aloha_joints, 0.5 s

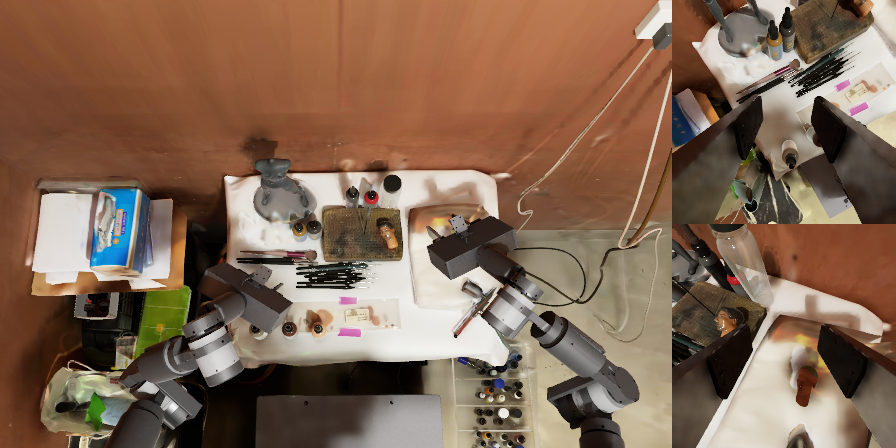R joints 149 -76 33 85 37 -72 -149, 573 -202 128, 58 31 -75, 44 -90 -4, 55. L joints -130 -92 141 -118 -22 118 -36, 439 176 178, 38 -23 -90, -52 -86 0, 43. Camera 228 39 1322, 28 0 -96, 0 -100 0
[-2.260, -1.606, 2.465, -2.059, -0.392, 2.052, -0.620, 0.50, 2.602, -1.328, 0.580, 1.477, 0.651, -1.256, -2.601, 0.64]

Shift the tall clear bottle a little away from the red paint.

[-2.261, -1.606, 2.465, -2.059, -0.392, 2.052, -0.620, 0.49, 2.381, -1.272, 0.551, 1.499, 0.304, -0.610, -2.577, 0.65]
